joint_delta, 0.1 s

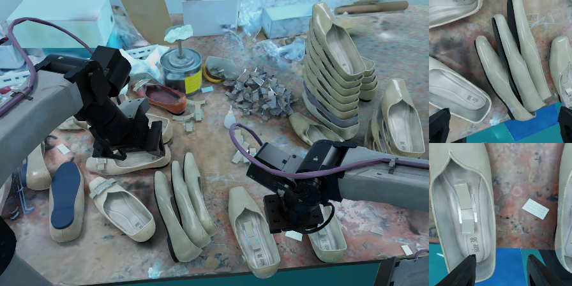R joints 52 78 54 -60 6 48, 160 -131 120, 14 2 -99, 6 -100 -1, 40. L joints -19 92 86 -72 14 -12, 297 162 213, 11 -30 -95, -17 -95 27, 89. Camera -115 35 728, 64 -5 -77, -7 -100 0

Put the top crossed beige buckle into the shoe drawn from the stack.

R394430535399504412507 L500500500500500500501
